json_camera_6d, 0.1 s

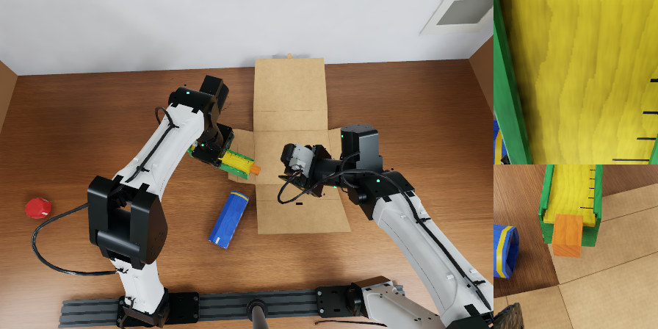R 94 7 662, -75 -9 65, 33 -91 25, 50. L -69 -22 750, 16 38 91, 41 -87 28, 47. Camera 797, -1 -37 -93
{"right": {"position": [0.094, 0.007, 0.662], "rotation": [-0.573, -0.402, -0.714, 0.328, -0.911, 0.250], "gripper": 0.050}, "left": {"position": [-0.069, -0.022, 0.750], "rotation": [-0.897, -0.328, 0.296, 0.410, -0.866, 0.285], "gripper": 0.047}}

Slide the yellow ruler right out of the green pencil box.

{"right": {"position": [0.097, 0.011, 0.666], "rotation": [-0.566, -0.424, -0.707, 0.335, -0.902, 0.273], "gripper": 0.049}, "left": {"position": [-0.063, -0.021, 0.751], "rotation": [-0.925, -0.264, 0.271, 0.342, -0.892, 0.296], "gripper": 0.037}}
